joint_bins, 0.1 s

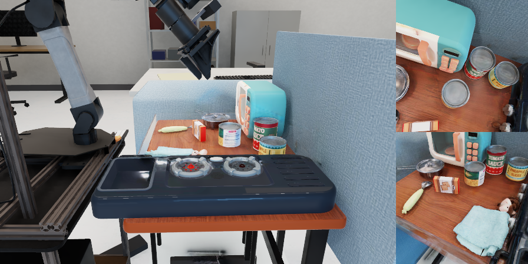R joints 5 76 76 -49 0 -16, 330 13 205, 66 5 -75, 28 -94 18, 66. Camera 294 -746 334, 3 93 -36, 100 -3 0

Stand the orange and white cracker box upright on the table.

131 132 131 124 128 119 237
